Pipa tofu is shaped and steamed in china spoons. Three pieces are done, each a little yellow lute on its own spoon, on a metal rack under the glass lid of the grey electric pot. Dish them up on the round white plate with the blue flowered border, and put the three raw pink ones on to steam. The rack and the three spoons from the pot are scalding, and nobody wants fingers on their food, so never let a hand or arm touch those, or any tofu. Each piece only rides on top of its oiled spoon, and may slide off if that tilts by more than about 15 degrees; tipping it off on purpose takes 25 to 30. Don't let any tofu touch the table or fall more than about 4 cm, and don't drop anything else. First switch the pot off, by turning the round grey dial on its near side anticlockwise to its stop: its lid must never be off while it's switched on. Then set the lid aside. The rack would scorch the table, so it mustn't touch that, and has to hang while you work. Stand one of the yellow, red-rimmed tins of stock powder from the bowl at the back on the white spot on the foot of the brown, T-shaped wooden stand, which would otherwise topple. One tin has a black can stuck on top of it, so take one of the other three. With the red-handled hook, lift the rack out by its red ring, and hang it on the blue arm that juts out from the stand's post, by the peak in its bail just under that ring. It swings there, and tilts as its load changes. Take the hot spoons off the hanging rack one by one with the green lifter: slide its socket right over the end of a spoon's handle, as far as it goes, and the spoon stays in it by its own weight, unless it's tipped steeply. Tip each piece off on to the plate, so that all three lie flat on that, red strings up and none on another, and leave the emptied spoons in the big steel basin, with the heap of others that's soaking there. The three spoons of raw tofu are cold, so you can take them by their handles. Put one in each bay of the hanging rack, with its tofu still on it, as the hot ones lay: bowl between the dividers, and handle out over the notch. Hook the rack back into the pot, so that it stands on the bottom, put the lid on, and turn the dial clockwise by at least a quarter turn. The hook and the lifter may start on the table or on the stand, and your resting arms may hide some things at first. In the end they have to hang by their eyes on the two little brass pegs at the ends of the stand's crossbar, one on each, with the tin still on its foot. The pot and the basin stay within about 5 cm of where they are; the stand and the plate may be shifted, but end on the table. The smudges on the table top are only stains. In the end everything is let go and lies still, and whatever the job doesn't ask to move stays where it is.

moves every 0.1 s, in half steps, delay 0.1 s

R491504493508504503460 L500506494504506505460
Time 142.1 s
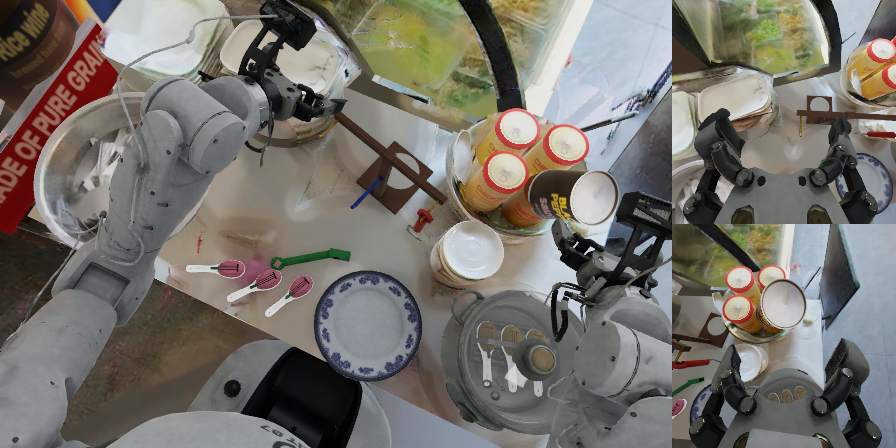C575 R600653289530559575593500462120e569665181 L493646351550558564579501438120e414659270

R482508486514508508460 L498510488508512510460
R467516474521512511460 L497520480512520515460
R460518468528514513467e452538431 L497524475514524520460e439484502
R454524464530514516479e438538423 L494528472515526522460e433478504
R455528462528514517491 L493526475518526523471
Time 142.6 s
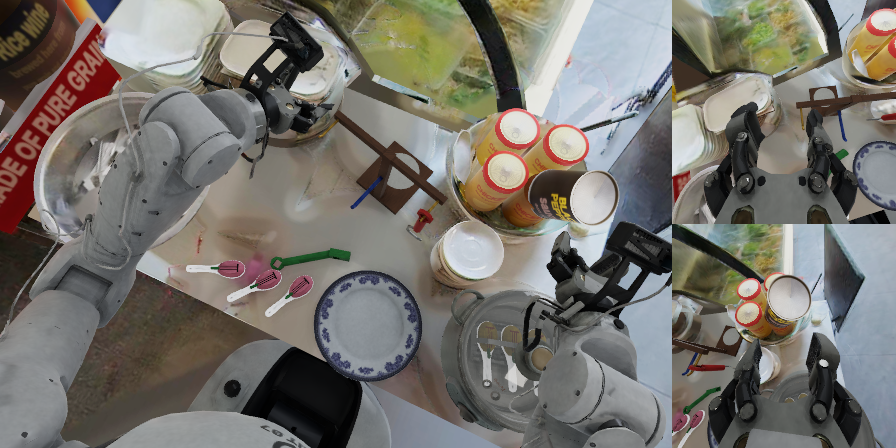C575 R593655284535545583587518454058e558672170 L492650346554558562565518426046e405657269

R453526462529514519500 L496528472518526523486
R453526462531512518500 L496528472517528521500
R455526462531512518500 L496528472515528522500e450476498
R454530460529512521500 L494530472515526522500e452474499
R454528460529512521500 L496528472517528521500
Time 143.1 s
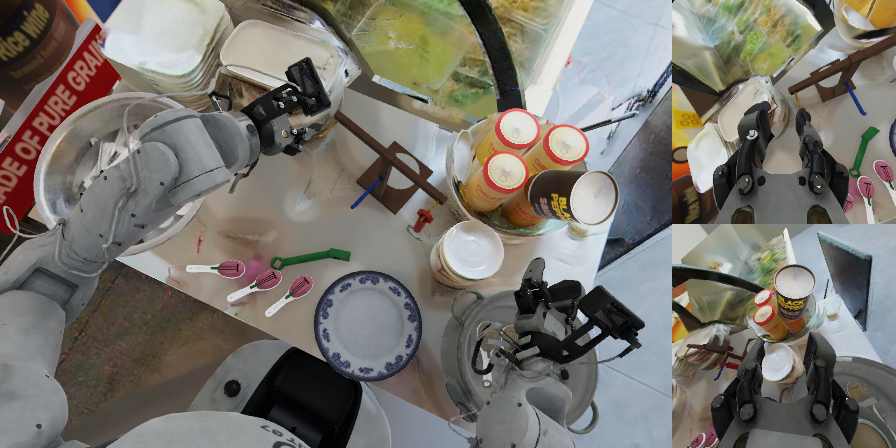C575 R583659276539526588578541453056e537677154 L492655340557559557543539418032e395653269

R454528458529512521500 L496530472517528521500
R453528456529510521500 L494528472517528521500
R452526454530510523500 L496528472515528522500
R454526447528510523500 L496528474515528522500
R452524443526510524500 L496526474517528521500
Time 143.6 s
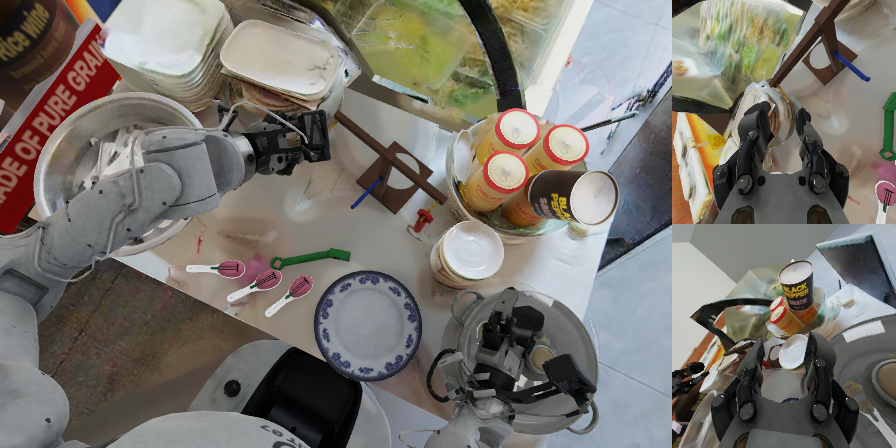C575 R571663264545505589563569464056e510670137 L491662332559562551509558419032e386647268

R470518462515506516500 L496518484509516513500
R474520461510504515500 L498516484506514510500
R471514447518506519500 L497518482511520513500
R470520449515504518500 L495518482509518513500
R471522447512504519500 L498518484507516512500
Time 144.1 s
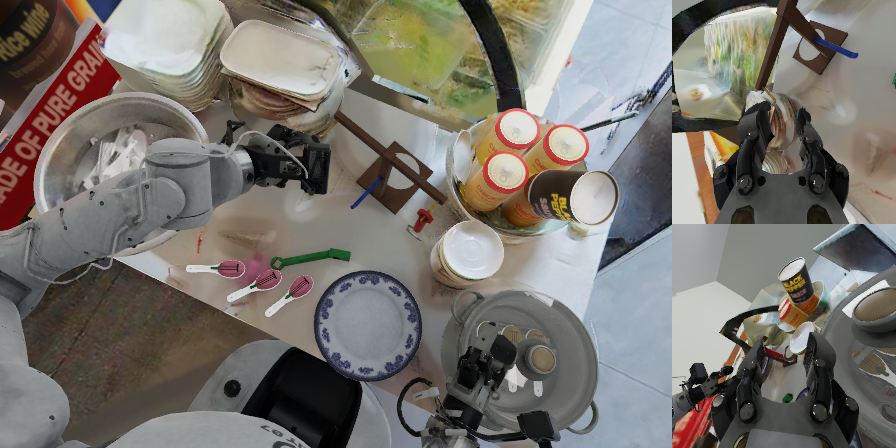C575 R564666253549498587551582473056e498660127 L490666328560564548491565425032e382644268

R473524440512504521500 L500516483511520513500
R471526436513504523500 L498516484511520513500
R472526434509506522500 L498518484509518513500
R472530432507506523500 L498518484509518513500
R472524434509504522500 L498514484509520513500
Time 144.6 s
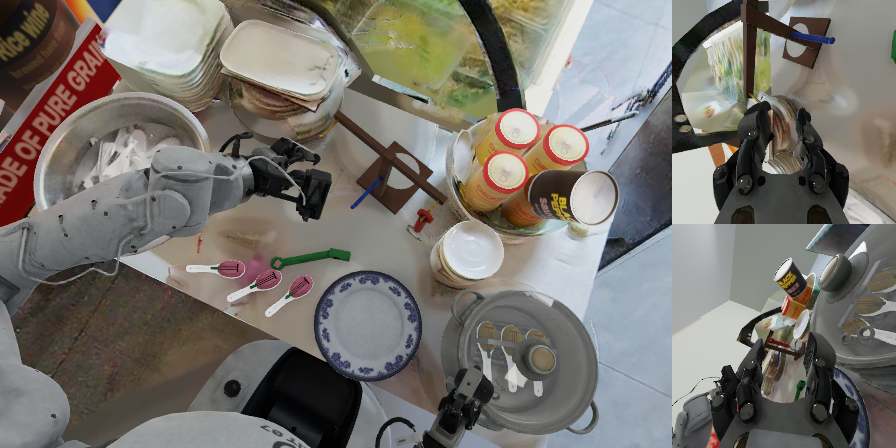C575 R556670236554497584532593483056e492644117 L490671324560567544469570435032e379640269

R480520459504502516500 L498508490507512508500
R482528460502504516500 L500508489507512508500e489472511
R482534447506508521500 L501514485509518512500e489468515
R477544440505508524500 L497514486511520513500
R482554449505510524500 L499516485509522513500
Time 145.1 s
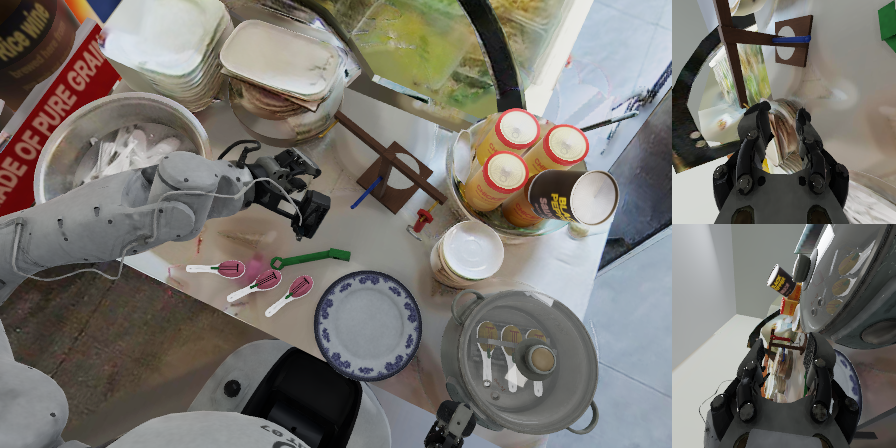C575 R552677223558501581514598488056e490634112 L490674321560569540454571447032e377635271

R487562456505512524500 L498518484509522513500
R490560463506512521500 L498516488509518512500
R497562471506514521500 L497516486509520513500e495470515
R507568478506516521500 L499516485512522515500e496466517
R509556484506514517500 L496514491511520511500
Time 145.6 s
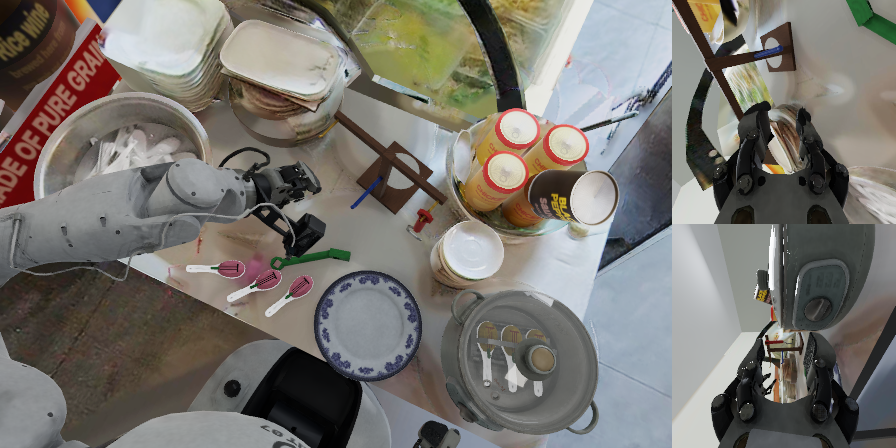C575 R551691215566509575495600493056e490633111 L490678317559573536438569462032e376631273

R512548487507510512500 L498518484509524513500
R515546488507510512500 L495522482513528517500
R509528495503506507500 L499524481514530518500
R502508499 L497524482512530519500
L499522481511530517500e510474520
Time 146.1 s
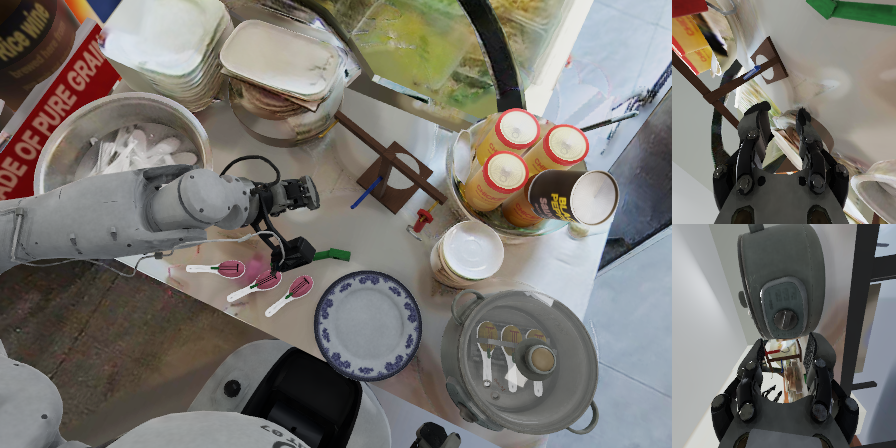C575 R553701212571512570485599498056e491638114 L489684312556578529421561490032e377627276

L500522483513530517500e510472520
L499522485513532517500
L498522484513532517500
L501522485513532517500
L502522482510532515500
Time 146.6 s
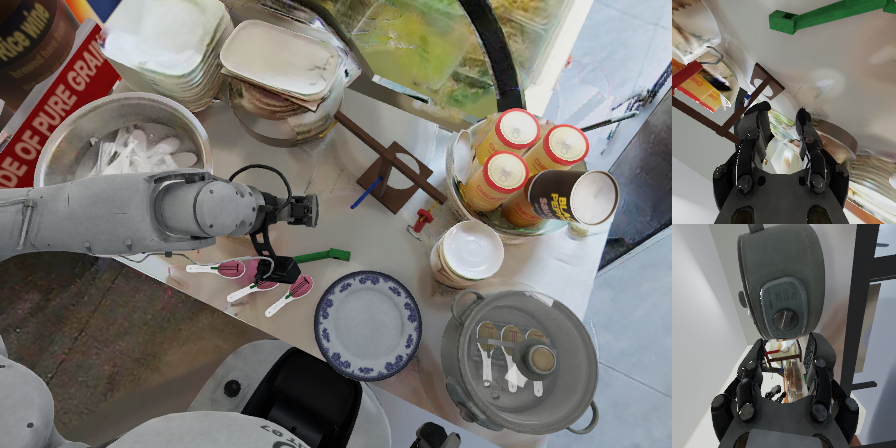C575 R553701212571512570485599498056e490638114 L489691307551583522414547521032e380623280

L502520484510532515500
L502522484510532515500
L502522484508532516500
L500522483508532516500e525476525
L502520484510534515500e527470526
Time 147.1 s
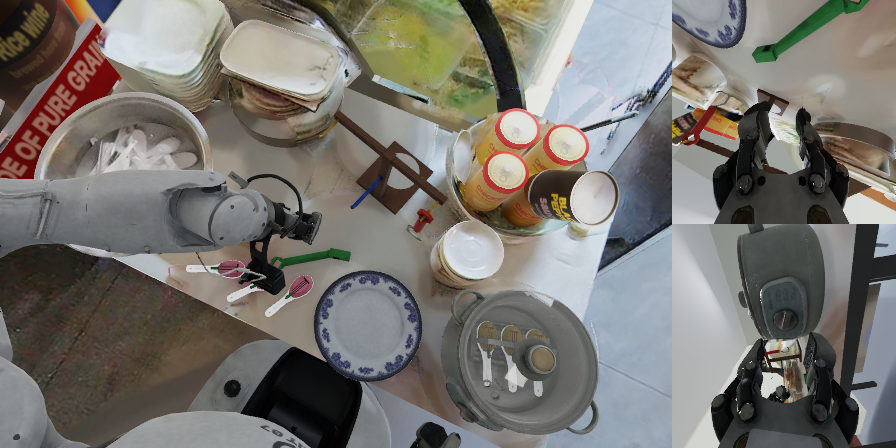C575 R553701212571512569485599498056e490638114 L489696303545588516418533547032e384621284

L501520487510534515500
L501520487508534516500
L501522487508534516500
L501520487508534514500e538468526
L501520485506534515500e542462527
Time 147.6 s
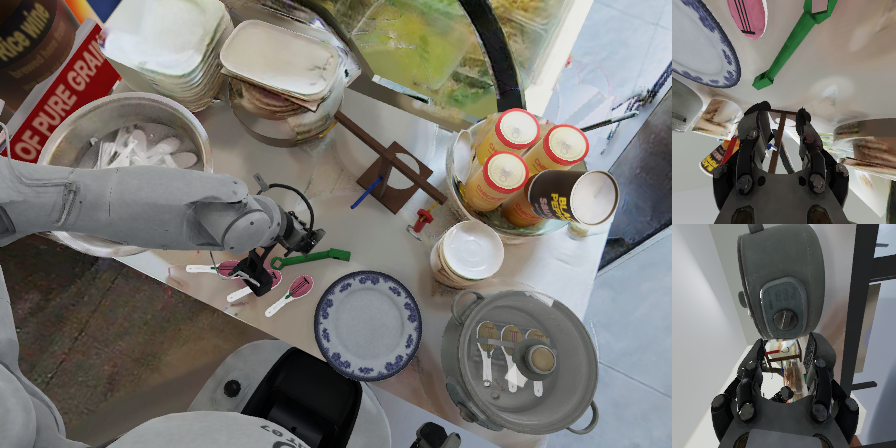C575 R553701212571512569485599498056e490638114 L489702299537593510434518573032e392616289

L499520492508534516500
L500520489506534515500
L501520487506534515500
L502518493508532514500e557454521
L501512497504522509500
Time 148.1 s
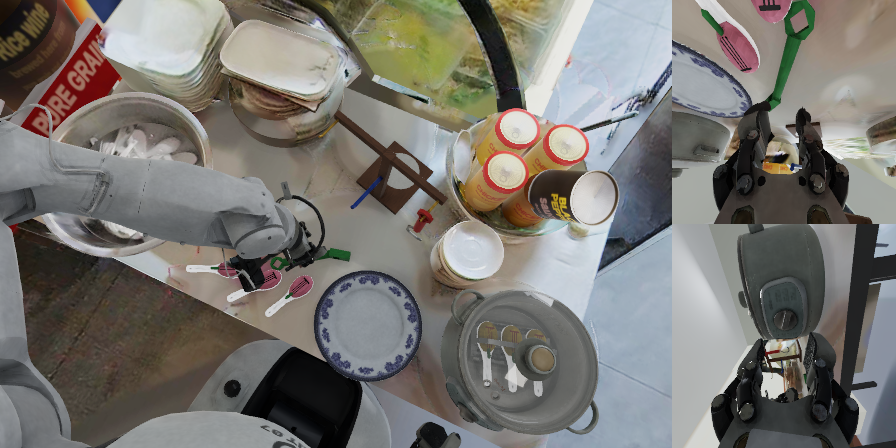C575 R553701212571512569485599498056e491638114 L489708295526597505460506592032e404607295

Re509502495 L497508499503516507500
Re509502495 L499510496504516509500
L500512494504520509500e546466508
L501508497504514505500e541464506
L498506501505512507500
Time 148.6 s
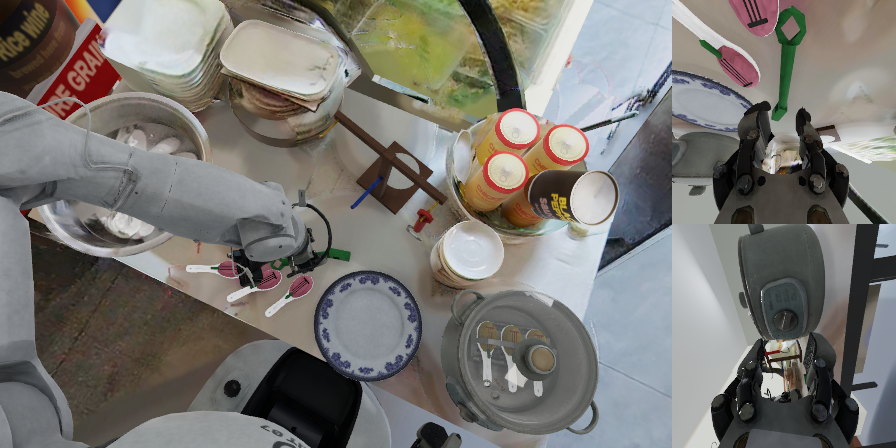C575 R553701212571512569485599498056e491639113 L489710293520598503473502596032e413602297

L497508497503516507500
L499504498501510504500
Le517484500
Le515484501
hold
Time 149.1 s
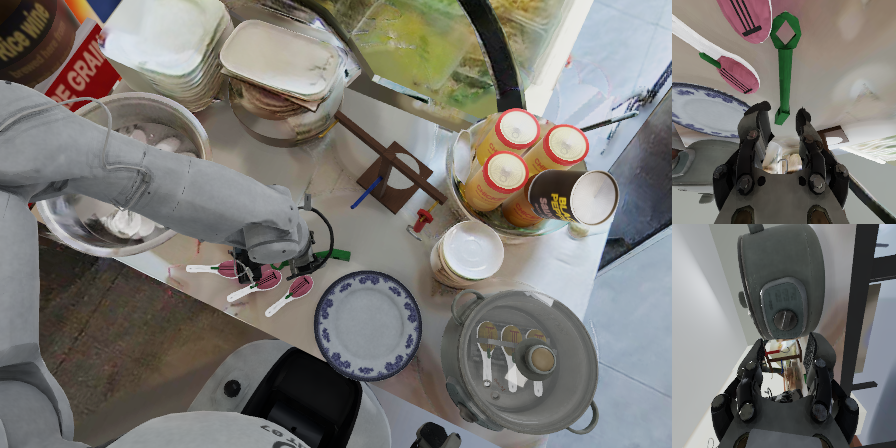C575 R553701212571512569485599498056e492639113 L489711293517598503480500598032e418598297

hold
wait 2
R513504512
R525506520
R524500517
R518500514499498498500
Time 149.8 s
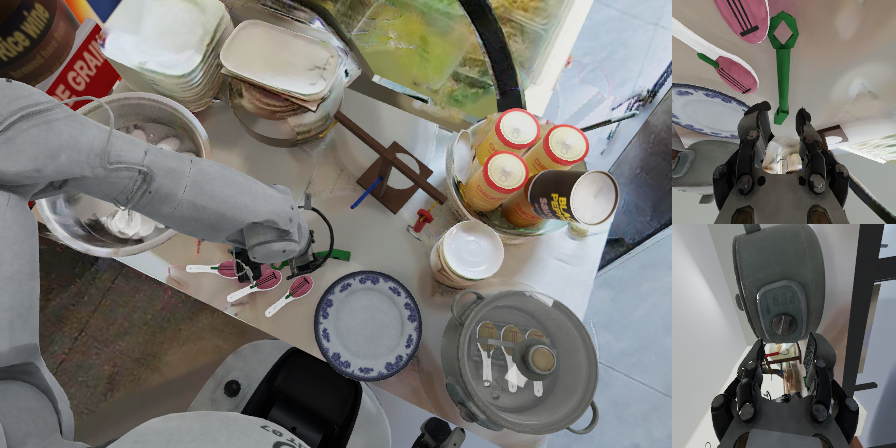C575 R556702214571513569484599498056e493641114 L489711293517598504480500598032e418597297

R518502514
R518498514
R513498512
R512498510
R512500510
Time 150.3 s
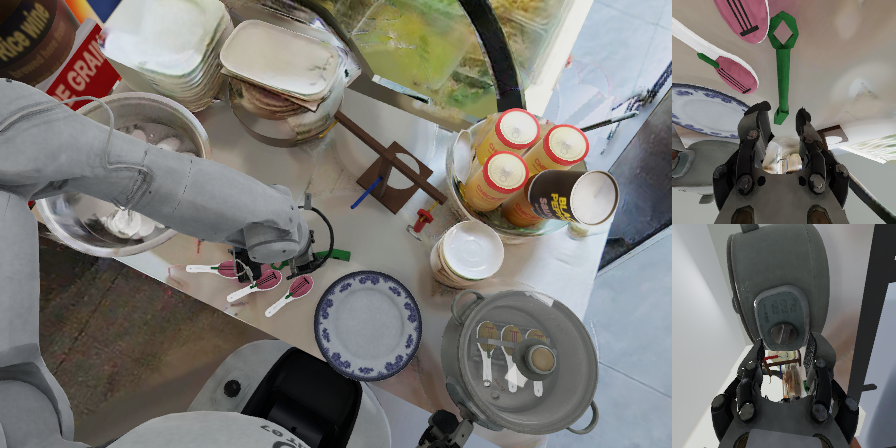C575 R560703217570513570485599497056e494645115 L489711293517598504480500598032e418597297

R512500510
R510500509
R506500504
hold
hold
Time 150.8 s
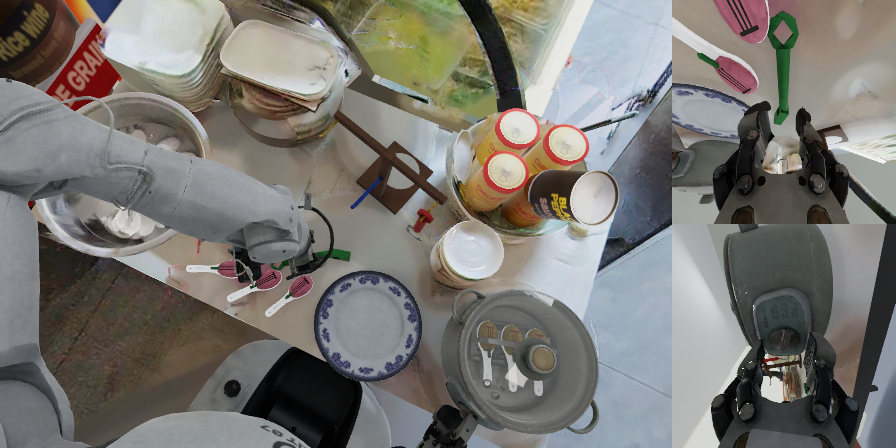C575 R561703219570513570485599497056e495647116 L489711293517598504480500598032e418597297

hold
R503500501500500500494
R503500501500500500494
R503498501500500500489
R503496501500500500489
R503496501502500499489
R503494501502500499489
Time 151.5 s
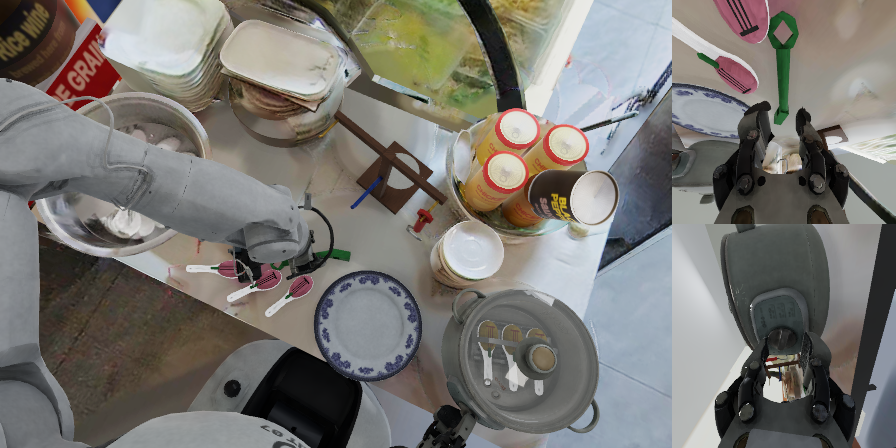C575 R561703219570513570484599497043e495647116 L489711293517598504480500598032e418597297

R502498499500500500489
R500500500500500500489
R500502500498500501489
R500502500498500501489
R500502500500500500494
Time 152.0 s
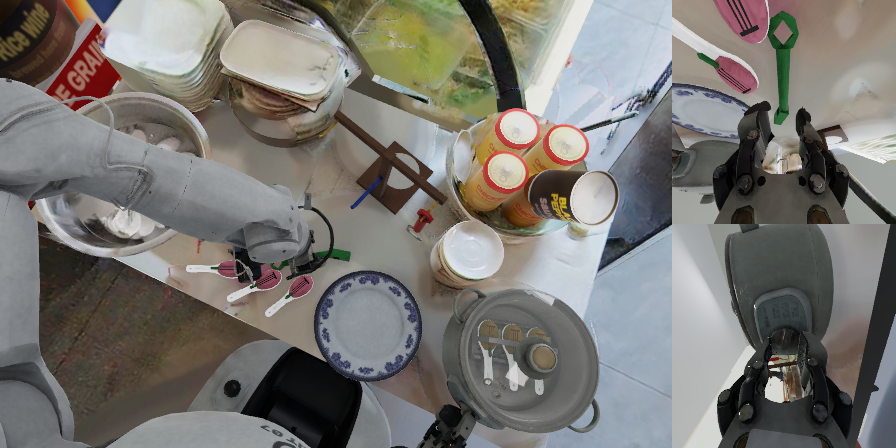C575 R562702219570513570485599497036e495647116 L489711293517598504480500598032e418597297

R499502498500500500494
R499502498500500500494
R499502498500500500504
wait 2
R500502500480498482500
R500502500462494463500
R501502497449492451500
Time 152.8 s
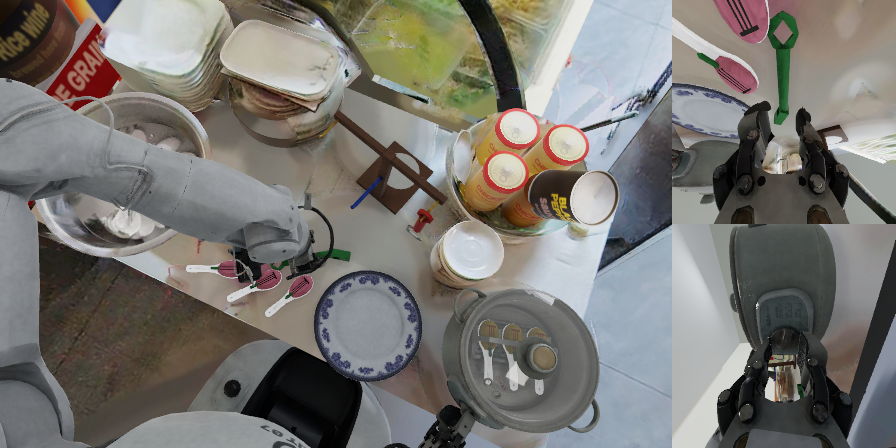C575 R562702220571512570499599484036e494646117 L489711293517598504480500598032e418597297

R501502497440490444500
R501502497438490440500
R500502496438490440500
R500504496438490440500
R500504496438490440500
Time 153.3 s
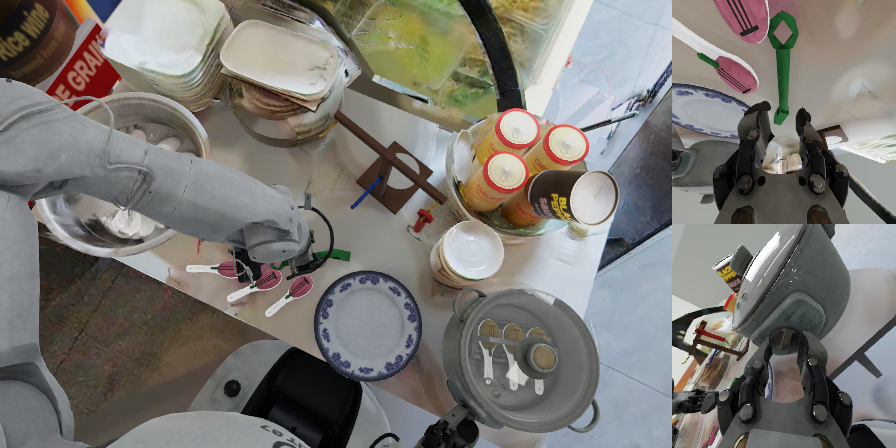C575 R561702220570512570551560439036e491646118 L489711293517598504480500598032e418597297

R500504496437490441500
R501504497437492443500
R500506496442492445500
R500506496446492448500
R501506497460494464500
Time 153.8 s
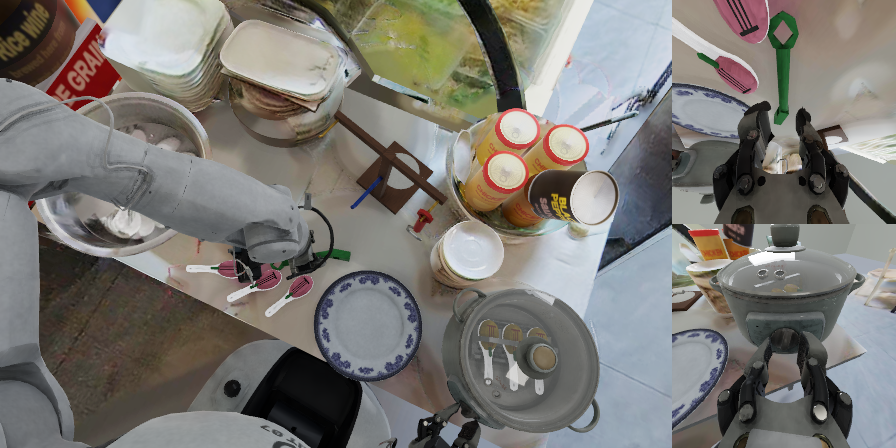C575 R561702220571512570571493430036e493646117 L489711293517598504480500598032e418597297

R501506497474496478500e516502492
R503506497478496481500e516502492
R501504497478496481500
R500500500500500500500
R500500500500500500500
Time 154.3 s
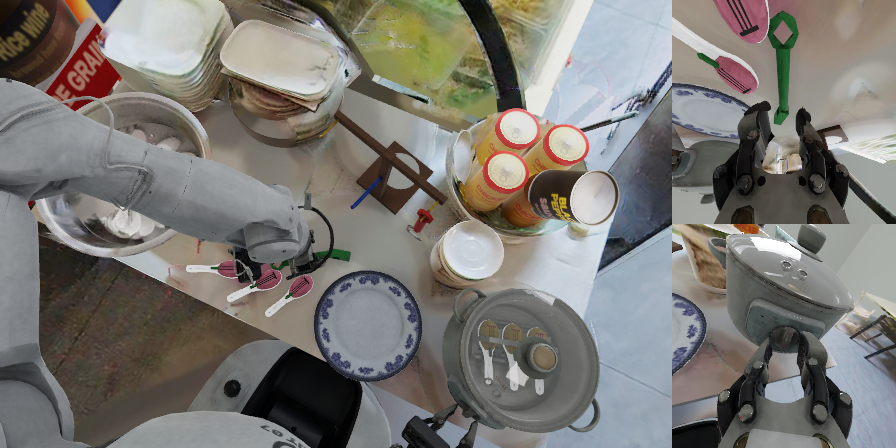C575 R561703219570513570569466436035e496647116 L489711293517598504480500598032e418597297

R500500500493498494500
hold
R500500500500500500514
R500500500500500500513
R500500500500500500510
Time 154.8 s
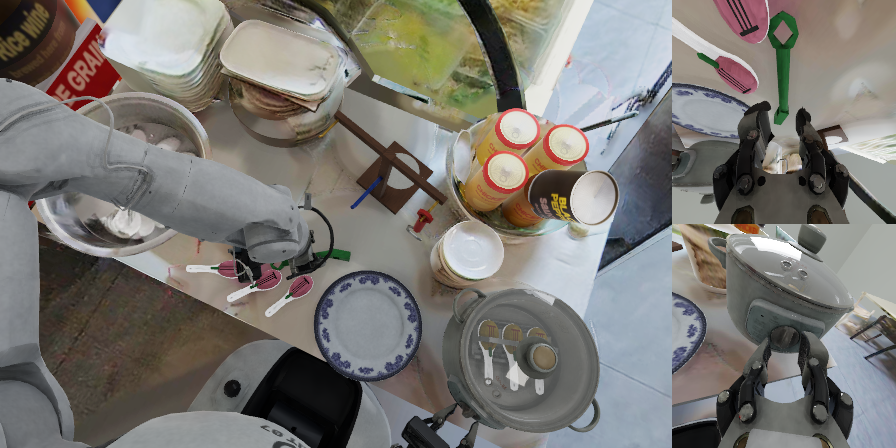C575 R561703219570512570569462438046e496647116 L489711293517598504480500598032e418597297

hold
hold
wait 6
L504518500
L507532502
L501528497e537496501
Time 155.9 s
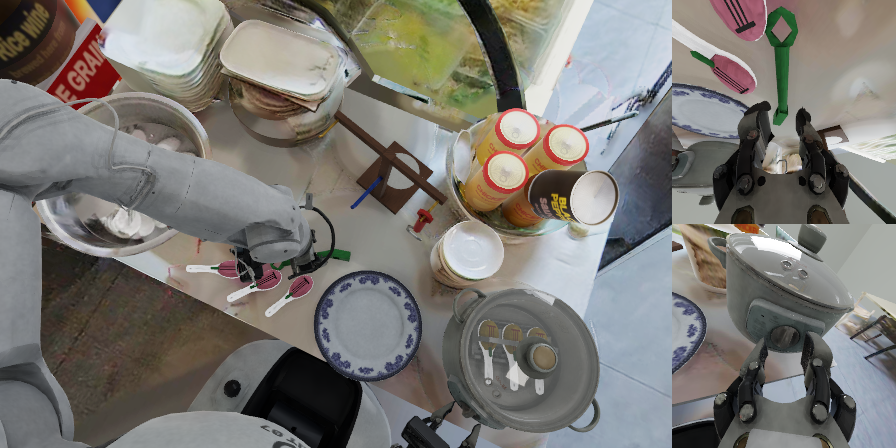C575 R561703219570512570569462438048e496647116 L490713293518598504480500598032e420598297

L499524498e540486499
L500520506
L501520504503502501500
L502518499e532492499
L499514498e537482496
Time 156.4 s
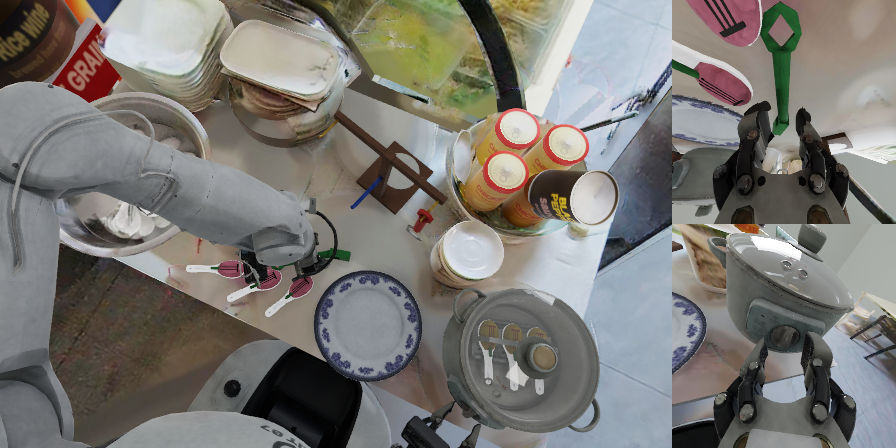C575 R561703219570512570569462438048e496647116 L491719293518598504480500598032e427597297

L498510505
L500512504
L500514500e530492495
L499512498e534486493
L498504505
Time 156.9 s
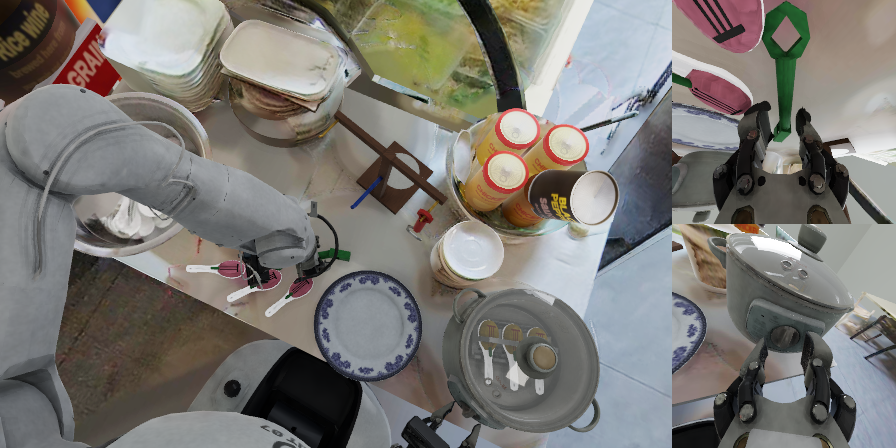C575 R561703219570512570569462438048e496647116 L491722293518598504480500598032e433596296

L500500504
hold
hold
L500500500500500500468
L500500500500500500468
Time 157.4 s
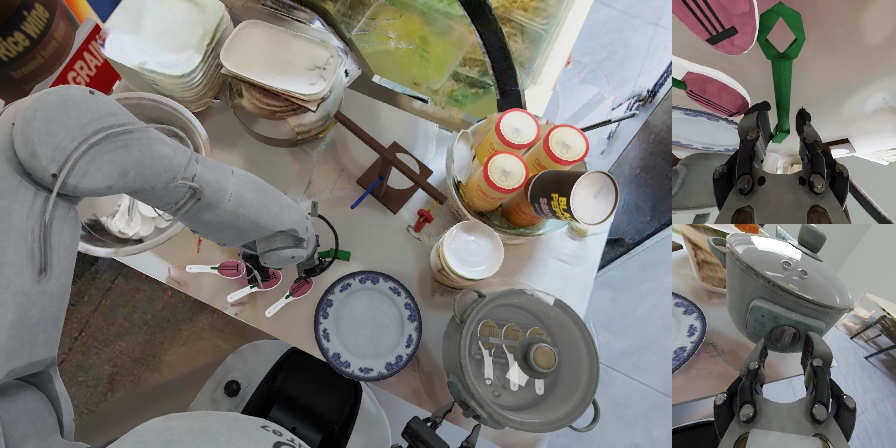C575 R561703219570512570569462438048e496646116 L491722293517598504481499598019e435594296

L500500500500500500481
L500500500500500500485
L500500500500500500485
L500500500500500500485
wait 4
R485494484 L499492509
R470486471 L499484515
R471472464500498504500 L496460519
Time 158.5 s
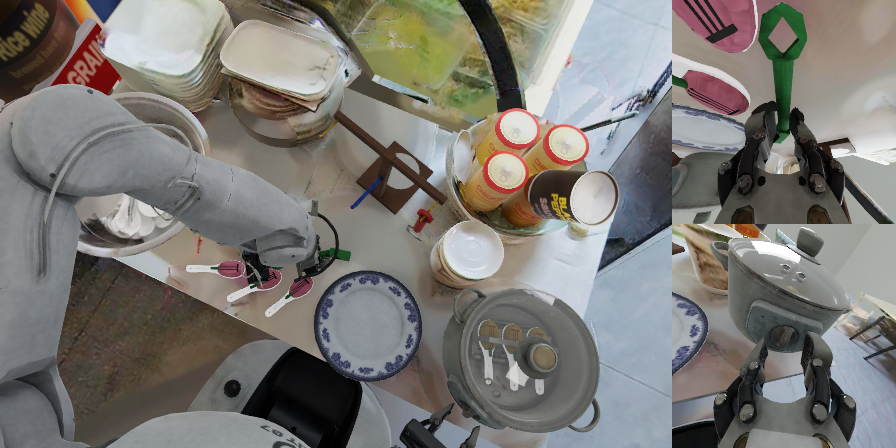C575 R560702218570512570569462438048e496644114 L491721294517598504481499598015e435593296

R481454467500496506500 L494442513e492442490
R511450474502484512500 L494440511499488492490e476444492
R535458480505474518500 L492448514499480485490
R550458481503470514500 L488466513495472482490
R551458482503470514500 L491476510494470479490
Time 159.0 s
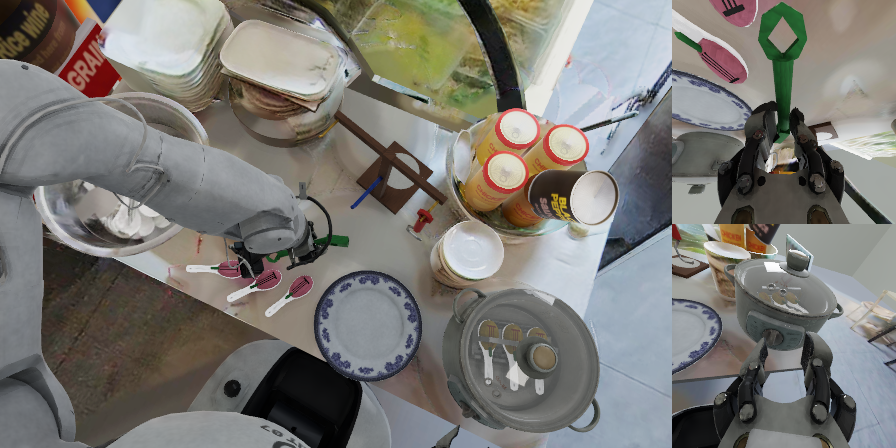C575 R562691211556517581582474449048e505630103 L490708298525597505468503595015e426584295

R556460489501470515500 L490482508494470479490
R558462495499468513500 L490484508494468479490
R562466506494468513500 L491486510494470479490
R564470516492470512500 L490488508493470481490
R543478516493482505500e529514502 L493494503496480489490
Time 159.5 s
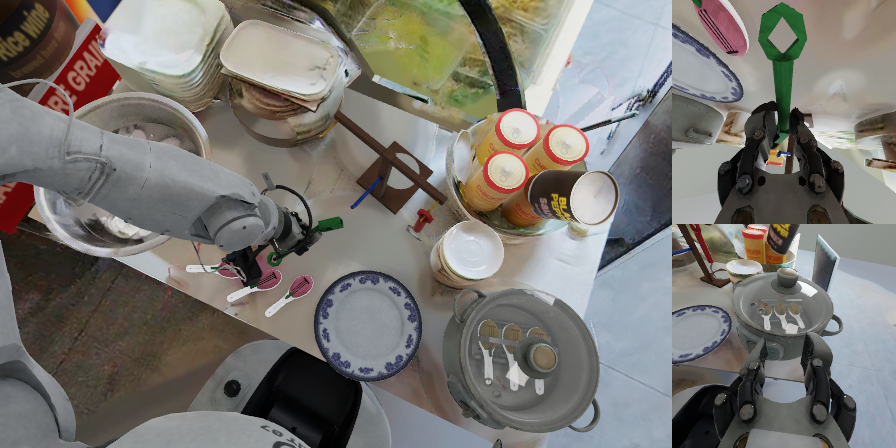C575 R575683211531524592595488471048e523622096 L488704300540591509447515584015e411586295

R538484526487488505500e522530507 L494494502495482487490
R546480540483488511500 L493490505494478483490
R537474539490486506500 L491492504493482488490
R526478546482490505500 L494492502492480486490
R525484555472492511500e586532523 L494488507491474482490
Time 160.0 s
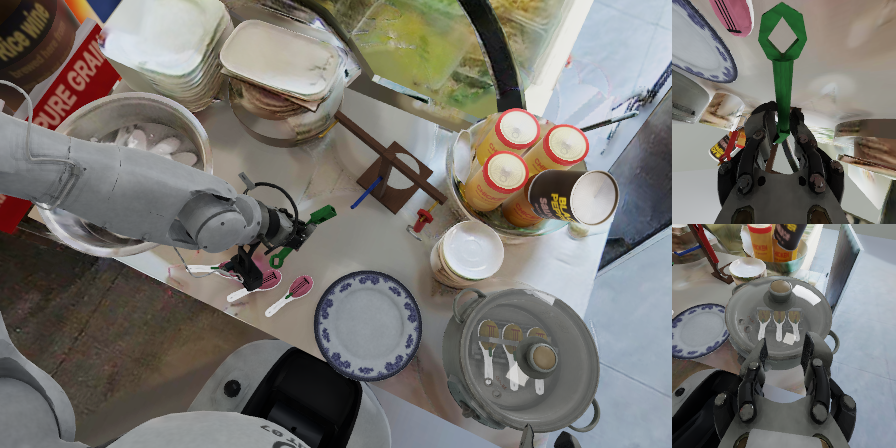C575 R584679218517538591599494484048e537627098 L487702302549586513436526572015e401589293

R513476544485492506500e559528520 L492494501493484488490
R510476548485498501500 L494492502492484486490
R506484555471500507500 L494486507490476480490
R492470567471498507500 L489486511488470479490
R490468562474502504500 L490486508485472478490
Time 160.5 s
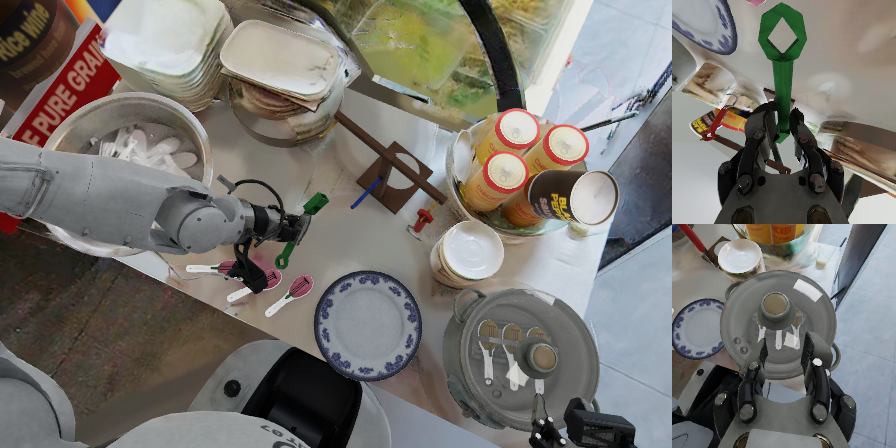C575 R587675232511562578599500485048e560630106 L485698305560578519427544553015e391594289

R484476547480502503500 L491486510485474478490
R486482535485502501500 L489486511485472478490
R492492518491500499500 L491484510485472478490
R495496508 L491486510484474476490
R498500501 L492484512484476476490
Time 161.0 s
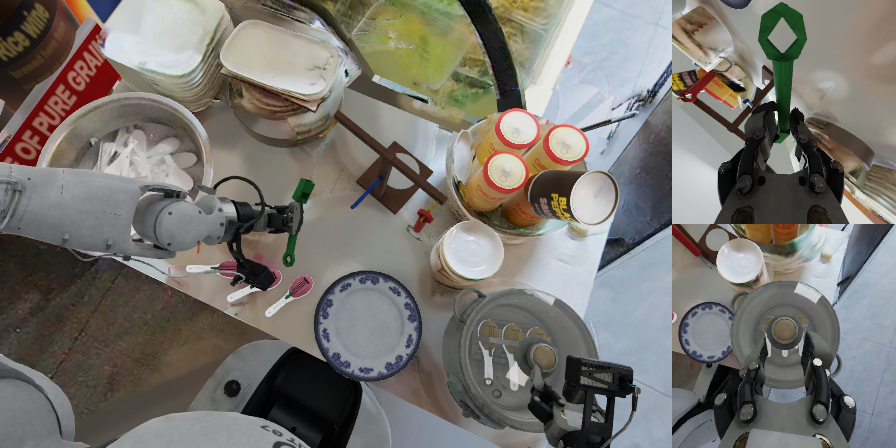C575 R585671239512571570599500484048e578627117 L484694308571566525429565528015e381598284

L488486513483474479490
L489484517483474479490
L491486514481476477490
L491486514481478477490
L489486515481478477490
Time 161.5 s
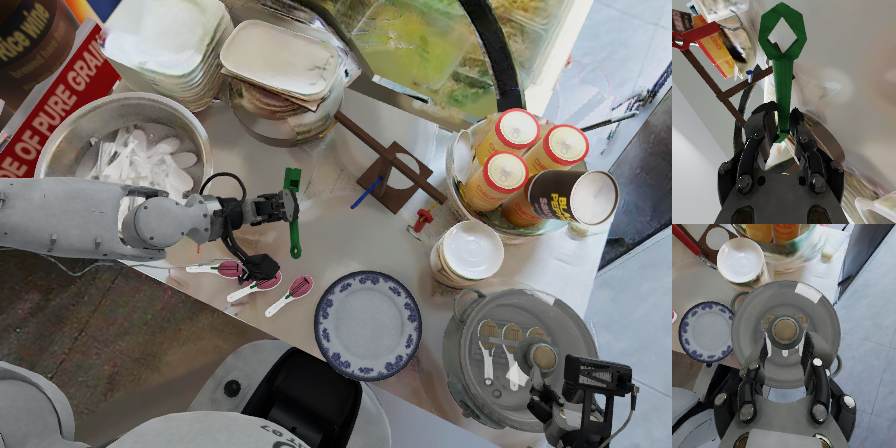C575 R585671239512571570599500484048e578626117 L482690312576557531440580503015e376600280

L489484517481478477490
L489486517481478477490
L489484517481478477490
L489486517478480476490
L492484518478480476490
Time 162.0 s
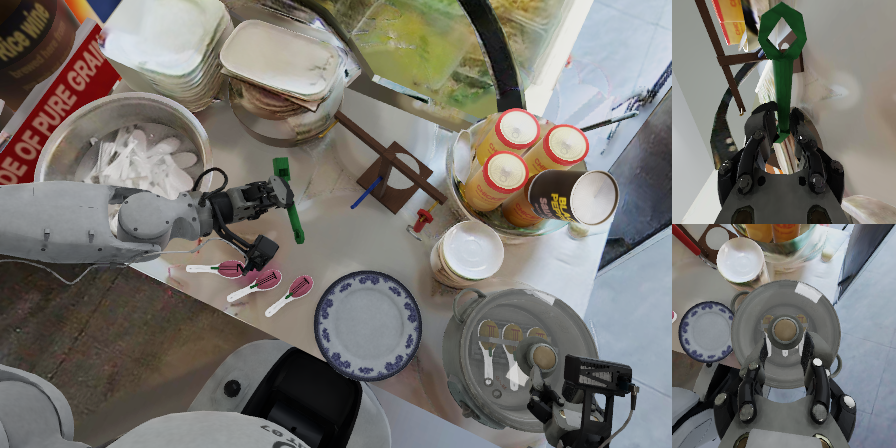C575 R585671239512571570599500484048e578626117 L480685316581546537460589477015e373602277

L490486519479480478490
L492484518478482476490
L490484519478482476490
L491484521479482478490
L491484521476484477490
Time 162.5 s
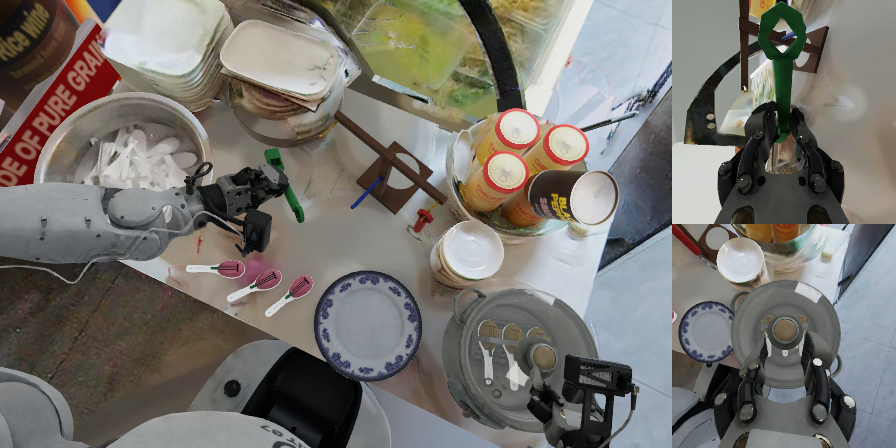C575 R585671239512571570599500484048e578626117 L478680321583536543486587454015e371603276

L491482521476484477490
L492482523478484476490
L493482522478484476490
L492484523476484477490e492508490
L493482522476486477490e492508490
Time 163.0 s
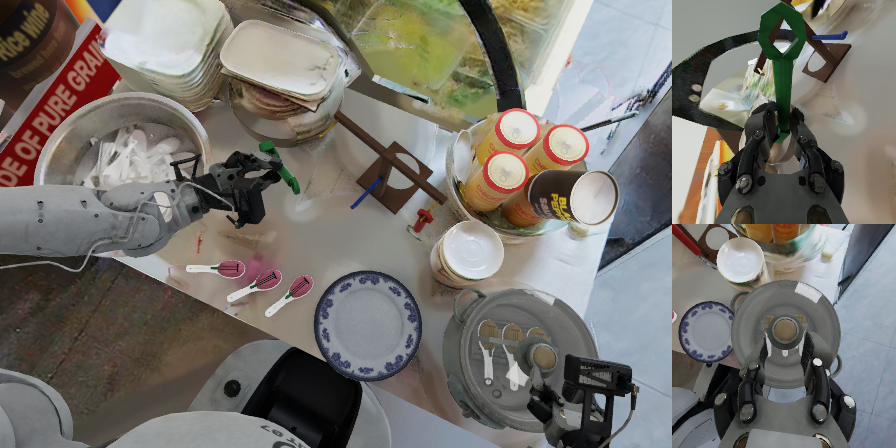C575 R585671239512571570599500484048e578626117 L477675327583527549516573434015e370604275

L492484523474486478490
L492484523474486478490
L492482523474488478490
L493482522474488478490
L492482524476486477490
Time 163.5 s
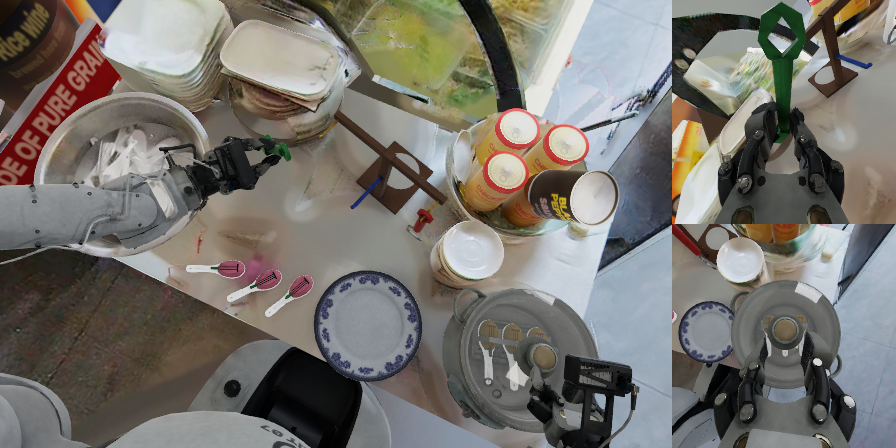C575 R585671239512571570599500484048e578626117 L475670334582522554538549422015e369605273

L494482524474488478490
L494484524474488478490
L495480526476488477490
L495484521478490481490
L497488514484494487490
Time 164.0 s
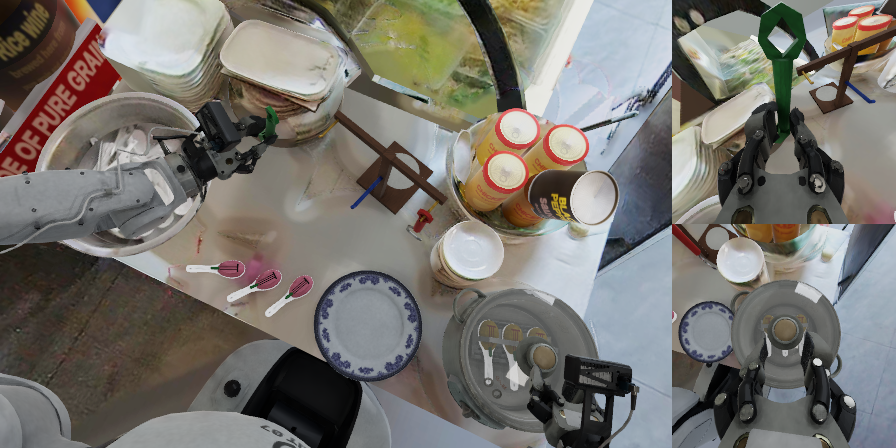C575 R585671239512571570599500484048e578626117 L474666339579519558554524419015e369604273

L496488512488494490490
L496488512488494490490
L498488511489496489490
L497490510489496489490
L498490511489494489490
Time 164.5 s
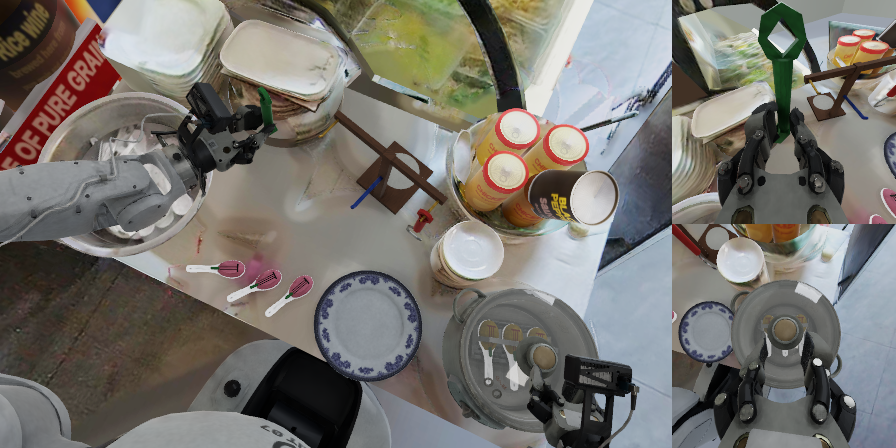C575 R585671239512571570599500484048e578626117 L473663343578518560560506420015e369604273

L498490511489494489490
L500492506493498494490
L500496500
hold
hold
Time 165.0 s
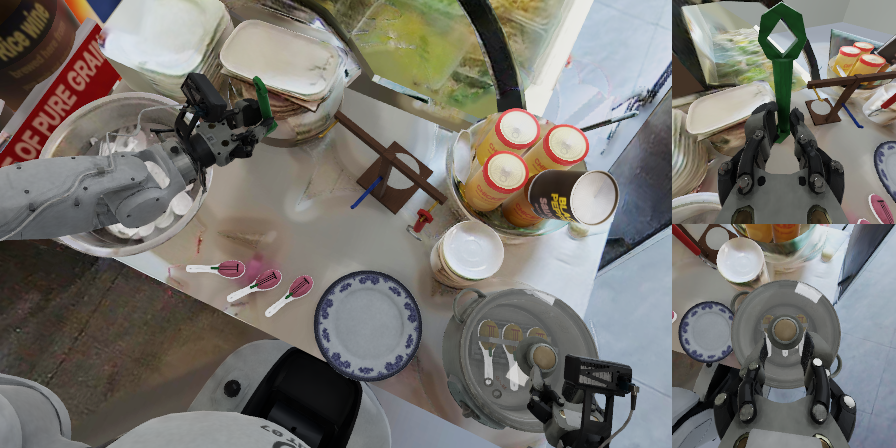C575 R585671239512571570599500484048e578626118 L472662344577518561562500421015e369604273

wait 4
R503512507500500500523
R503524514500500500523
R505528513500500500514
R504518509
R503514507
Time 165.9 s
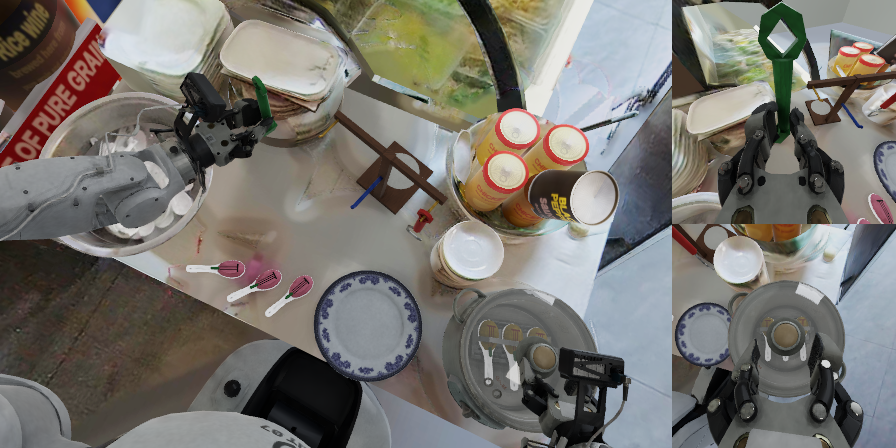C575 R585675242511571570599500484071e581624120 L472662344577517561562500421015e368604273

R503514507
R503516507
R503514507
R503514507
R505514507
